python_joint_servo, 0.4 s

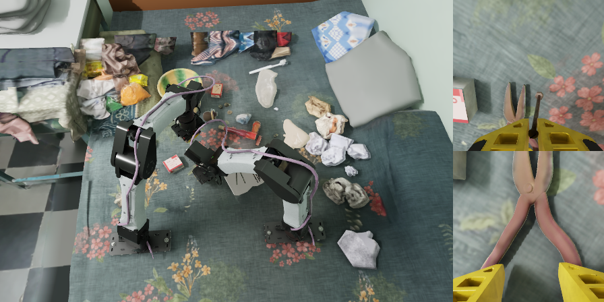R joints 53 104 56 -21 7 17, 241 32 20, 30 21 -93, 58 -82 0, 42. L joints -26 121 99 -69 0 -63, 357 80 79, -2 0 -100, 59 -81 -1, 6. Camera -169 -22 981, 45 -3 -89, -7 -100 -1
right.servo_j([0.930, 1.819, 0.986, -0.373, 0.114, 0.296])
right.gripper.move(0.042)
left.servo_j([-0.462, 2.110, 1.723, -1.203, 0.004, -1.097])
left.gripper.move(0.006)

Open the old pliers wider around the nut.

right.servo_j([0.937, 1.766, 1.010, -0.465, 0.125, 0.302])
right.gripper.move(0.043)
left.gripper.move(0.000)
